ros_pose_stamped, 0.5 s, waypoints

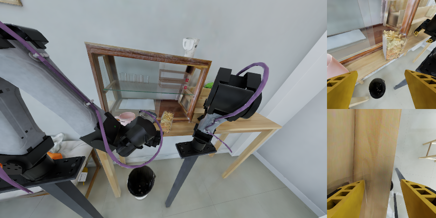R 130 -458 9, 22 -36 -91, -98 -6 -21, 67. L 81 -69 89, 75 -54 -37, -59 -80 -2, 92. Camera -246 -9 409, 81 -28 -52, -24 -96 13
right_pose: {position: {x: 0.1299, y: -0.4583, z: 0.0092}, orientation: {x: 0.698, y: -0.682, z: 0.209, w: 0.054}}
right_gripper: {position: 0.0669}
left_pose: {position: {x: 0.0806, y: -0.0690, z: 0.0887}, orientation: {x: 0.786, y: -0.265, z: 0.534, w: 0.167}}
left_gripper: {position: 0.0923}

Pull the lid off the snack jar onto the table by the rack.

right_pose: {position: {x: 0.1369, y: -0.4632, z: 0.0134}, orientation: {x: 0.693, y: -0.681, z: 0.230, w: 0.047}}
right_gripper: {position: 0.0607}
left_pose: {position: {x: 0.0785, y: -0.0694, z: 0.0966}, orientation: {x: 0.784, y: -0.261, z: 0.535, w: 0.177}}
left_gripper: {position: 0.0927}
